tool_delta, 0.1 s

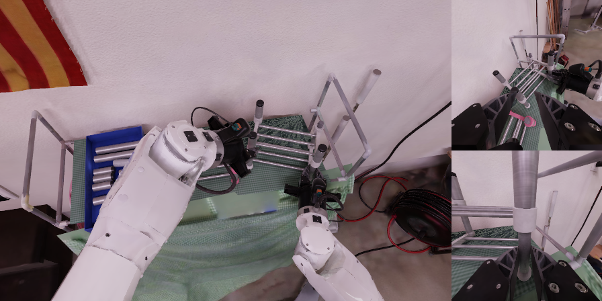R 248 776 376, 19 26 95, 98 -2 -19, 16. L 58 599 360, 60 65 47, 48 18 -86, 41. Camera 813, 0 87 50, 100 0 0

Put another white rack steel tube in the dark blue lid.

R509515515523502495484 L538535543495521491499
